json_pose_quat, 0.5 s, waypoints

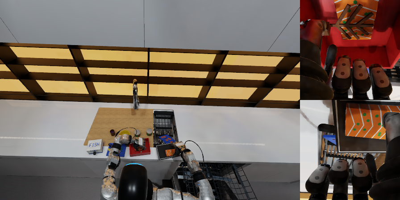R 283 -236 101, -2 29 -96, -99 -13 -2, 50, tips -10 -64 143, -9 -129 145, 3 -82 91, 19 -84 92, 32 -91 85. L 306 7 46, -29 -4 -96, 22 -98 -2, 31, tips -3 80 139, -3 125 140, 6 89 85, 19 95 84, 32 100 78. Camera -66 -42 963, 71 -1 -71, 1 -100 3
{"right": {"position": [0.283, -0.236, 0.101], "rotation": [0.103, -0.743, 0.653, 0.104], "gripper": 0.050, "thumb": [-0.010, -0.064, 0.143], "index": [-0.009, -0.129, 0.145], "middle": [0.003, -0.082, 0.091], "ring": [0.019, -0.084, 0.092], "little": [0.032, -0.091, 0.085]}, "left": {"position": [0.306, 0.007, 0.046], "rotation": [0.005, 0.983, 0.109, -0.147], "gripper": 0.031, "thumb": [-0.003, 0.080, 0.139], "index": [-0.003, 0.125, 0.140], "middle": [0.006, 0.089, 0.085], "ring": [0.019, 0.095, 0.084], "little": [0.032, 0.100, 0.078]}}

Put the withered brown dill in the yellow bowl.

{"right": {"position": [0.284, -0.236, 0.103], "rotation": [0.104, -0.744, 0.653, 0.101], "gripper": 0.054, "index": [-0.009, -0.128, 0.145]}, "left": {"position": [0.303, 0.013, 0.038], "rotation": [0.055, 0.977, 0.128, -0.161], "gripper": 0.028, "index": [-0.003, 0.126, 0.140]}}
